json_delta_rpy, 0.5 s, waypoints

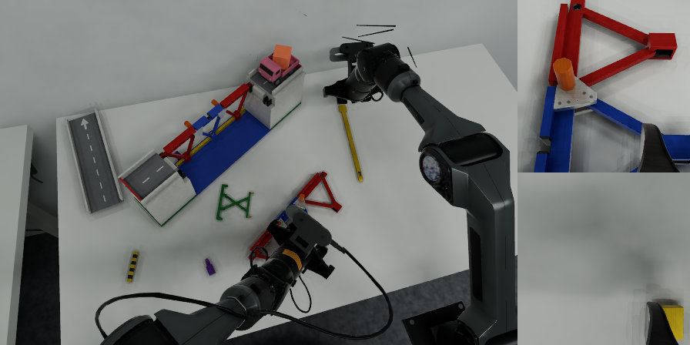R 561 -295 35, 33 -5 -94, -14 -99 0, 29. L 257 -107 35, 44 -64 -63, -83 -56 0, 37. Camera 98 54 740, 41 -11 -90, -26 -97 0

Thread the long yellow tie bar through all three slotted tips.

{"right": {"position": {"x": 0.5, "y": 3.1, "z": -22.3}, "rotation": {"roll": -0.2, "pitch": 0.0, "yaw": -0.2}, "grip": 0.31}, "left": {"position": {"x": 3.4, "y": -2.3, "z": -14.1}, "rotation": {"roll": -0.6, "pitch": -0.2, "yaw": 0.3}}}
